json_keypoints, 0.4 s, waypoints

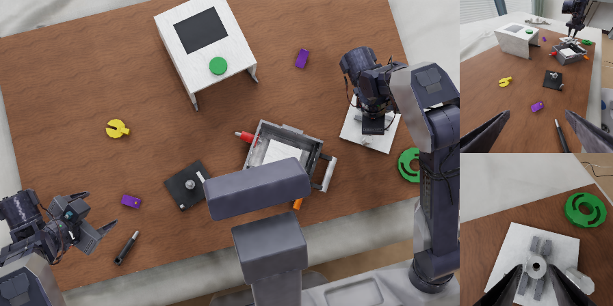R 315 -356 69, -9 -24 -97, -94 35 0, 36. L 266 274 190, 27 -55 -79, -85 -52 7, 77. Camera 136 39 1342, 15 -4 -99, -28 -96 0
{"right": {"points": [325.6, -326.7, 184.9, 341.5, -365.9, 69.1, 289.0, -346.3, 68.8]}, "left": {"points": [233.4, 339.9, 284.2, 224.1, 248.6, 192.9, 307.3, 298.8, 186.1]}}

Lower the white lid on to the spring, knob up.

{"right": {"points": [323.4, -331.6, 166.0, 339.4, -370.4, 50.1, 285.9, -350.5, 50.1]}, "left": {"points": [233.4, 339.7, 284.5, 223.8, 248.3, 193.1, 307.6, 298.7, 186.4]}}
